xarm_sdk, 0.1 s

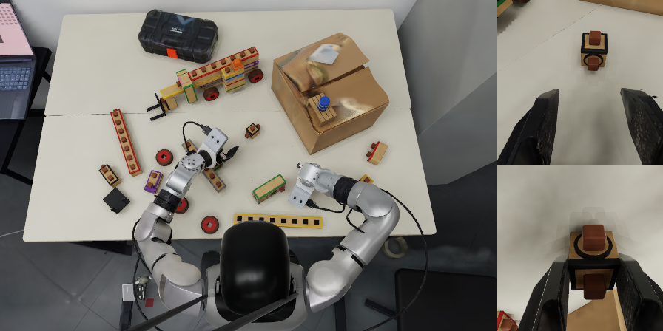R 311 -172 22, 22 -13 -97, 51 86 0, 31. L 415 62 62, 61 -62 -50, -71 -70 -1, 47. Camera 14 3 1034, 32 0 -95, -2 -100 -1
right.set_servo_cartesian([310.9, -171.9, 21.6, -180.0, 15.1, 149.5])
right.set_gripper_position(321)
left.set_servo_cartesian([414.8, 62.0, 62.4, -179.0, -60.2, -46.4])
left.set_gripper_position(487)

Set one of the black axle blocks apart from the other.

right.set_servo_cartesian([311.3, -173.7, 20.6, -179.8, 15.3, 149.4])
right.set_gripper_position(0)
left.set_servo_cartesian([414.8, 61.9, 62.5, -179.0, -60.2, -46.5])
left.set_gripper_position(503)
